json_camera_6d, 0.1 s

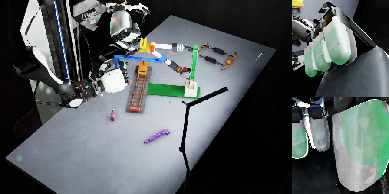R -126 -151 1439, 10 -93 34, -99 -7 10, 12, tips 34 90 71, 35 53 75, 22 75 8, 38 73 -4, 53 71 -16. L -50 -209 1365, 15 67 72, -16 74 -65, 20, tips 27 -96 78, 26 -50 79, 19 -74 16, 36 -73 4, 52 -73 -7. Camera 1044, 0 -71 -70
{"right": {"position": [-0.126, -0.151, 1.439], "rotation": [0.068, 0.352, 0.934, -0.992, -0.073, 0.100], "gripper": 0.012, "thumb": [0.034, 0.090, 0.071], "index": [0.035, 0.053, 0.075], "middle": [0.022, 0.075, 0.008], "ring": [0.038, 0.073, -0.004], "little": [0.053, 0.071, -0.016]}, "left": {"position": [-0.050, -0.209, 1.365], "rotation": [0.975, 0.016, -0.222, -0.161, 0.740, -0.653], "gripper": 0.020, "thumb": [0.027, -0.096, 0.078], "index": [0.026, -0.050, 0.079], "middle": [0.019, -0.074, 0.016], "ring": [0.036, -0.073, 0.004], "little": [0.052, -0.073, -0.007]}}

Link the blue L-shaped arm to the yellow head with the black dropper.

{"right": {"position": [-0.124, -0.144, 1.445], "rotation": [0.104, 0.353, 0.930, -0.991, -0.045, 0.128], "gripper": 0.000, "thumb": [0.034, 0.091, 0.071], "index": [0.035, 0.053, 0.075], "middle": [0.022, 0.075, 0.008], "ring": [0.038, 0.073, -0.004], "little": [0.053, 0.071, -0.016]}, "left": {"position": [-0.050, -0.209, 1.365], "rotation": [0.975, 0.017, -0.223, -0.162, 0.740, -0.653], "gripper": 0.026, "thumb": [0.027, -0.096, 0.078], "index": [0.026, -0.050, 0.079], "middle": [0.019, -0.074, 0.016], "ring": [0.036, -0.073, 0.004], "little": [0.052, -0.073, -0.007]}}
